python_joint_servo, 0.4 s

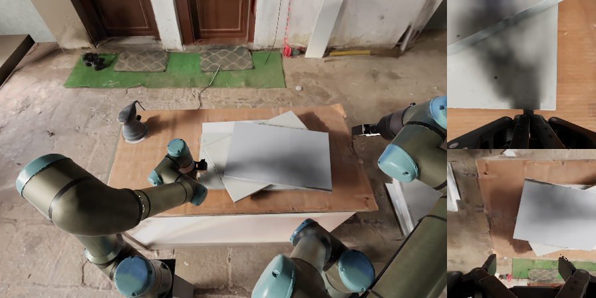R joints 45 -127 110 -96 -71 -40, 373 -416 441, 49 -3 -87, 2 100 -2, 88. L joints 56 -79 132 -147 -95 -122, 417 202 22, -1 -10 -99, -100 2 0, 0. Camera -90 46 1075, 55 1 -83, -2 -100 -3
right.servo_j([0.777, -2.223, 1.914, -1.671, -1.240, -0.693])
right.gripper.move(0.088)
left.servo_j([0.971, -1.382, 2.306, -2.558, -1.653, -2.136])
left.gripper.move(0.000)

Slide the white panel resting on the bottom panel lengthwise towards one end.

left.servo_j([0.939, -1.388, 2.321, -2.581, -1.656, -2.183])
